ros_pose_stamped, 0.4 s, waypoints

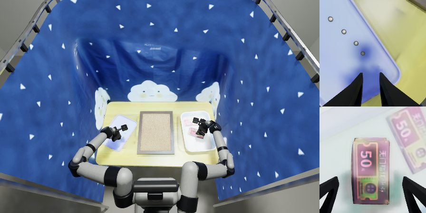R 502 -338 82, 14 40 -91, 94 -35 -1, 83. L 438 302 99, 10 -18 -98, -89 -46 0, 22. Camera -112 -25 1343, 56 0 -83, -2 -100 -1
right_pose: {position: {x: 0.5024, y: -0.3377, z: 0.0823}, orientation: {x: -0.803, y: -0.555, z: -0.176, w: 0.125}}
right_gripper: {position: 0.0834}
left_pose: {position: {x: 0.4381, y: 0.3015, z: 0.0992}, orientation: {x: 0.849, y: -0.519, z: 0.088, w: 0.051}}
left_gripper: {position: 0.0221}

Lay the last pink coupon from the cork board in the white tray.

right_pose: {position: {x: 0.5032, y: -0.3365, z: 0.0924}, orientation: {x: -0.804, y: -0.554, z: -0.177, w: 0.128}}
right_gripper: {position: 0.0840}
left_pose: {position: {x: 0.4381, y: 0.3014, z: 0.0990}, orientation: {x: 0.849, y: -0.519, z: 0.088, w: 0.051}}
left_gripper: {position: 0.0224}
